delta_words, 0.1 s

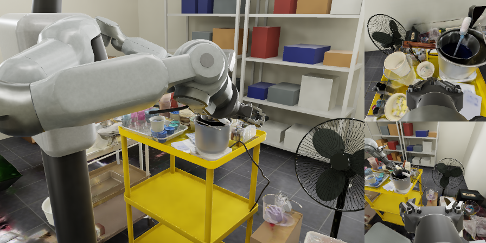R 147 263 707, 39 57 72, 89 -3 -45, 89. L 120 452 1207, 53 77 -36, -64 9 -76, 3. Camera 536, 0 34 94, 100 0 0

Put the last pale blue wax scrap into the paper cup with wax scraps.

L right 32 down 15 near 7 tipnear 2 ccw 4 tipright 5 close 2
